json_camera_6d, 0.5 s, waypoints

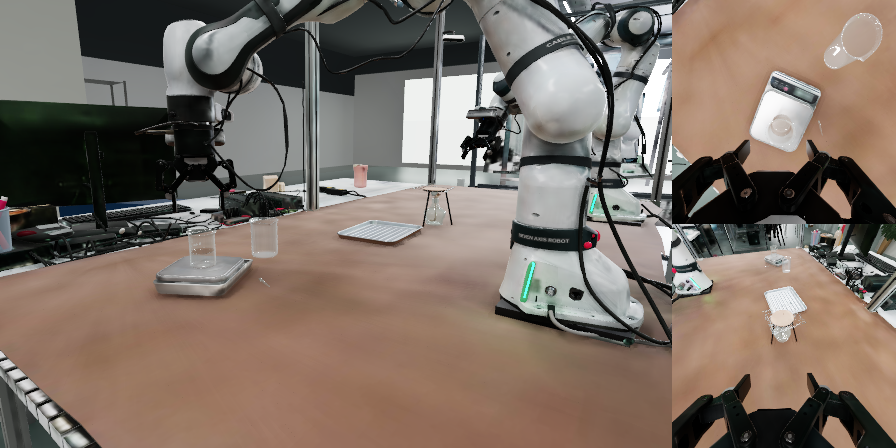R 524 -248 1561, -50 83 -25, -64 -16 75, 87. L -278 -26 832, 0 98 21, 95 -7 30, 88. Camera 310, 0 -98 -21
{"right": {"position": [0.524, -0.248, 1.561], "rotation": [-0.585, -0.533, -0.611, -0.639, -0.160, 0.752], "gripper": 0.087}, "left": {"position": [-0.278, -0.026, 0.832], "rotation": [-0.306, -0.202, 0.930, 0.952, -0.066, 0.299], "gripper": 0.088}}

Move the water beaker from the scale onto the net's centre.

{"right": {"position": [0.525, -0.248, 1.561], "rotation": [-0.585, -0.533, -0.611, -0.639, -0.160, 0.752], "gripper": 0.088}, "left": {"position": [-0.276, 0.033, 0.845], "rotation": [-0.306, -0.202, 0.930, 0.952, -0.064, 0.299], "gripper": 0.088}}
